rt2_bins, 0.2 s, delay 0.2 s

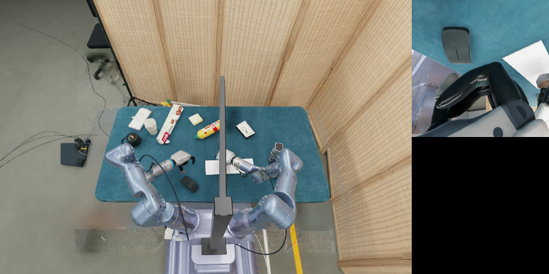R 409 -70 54, 1 -2 -100, 42 91 -1, 57, tips -25 92 116, -40 139 132, -35 80 77, -48 80 63, -63 77 56. L 331 145 104, -36 -47 -81, 80 -60 -1, 67, tips 16 87 121, 33 144 134, 34 76 83, 44 79 65, 61 78 58. Camera -173 17 1266, 52 3 -85, 4 -100 -1

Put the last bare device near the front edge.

0 118 133 128 127 128 128 160 128 128 128 128 128 128 128 128 128 128 128 128 128 128 128 128 128 128 128 128 128 74 128 128 128 128 128 128 128 128 128 128 128 128 128 128 128
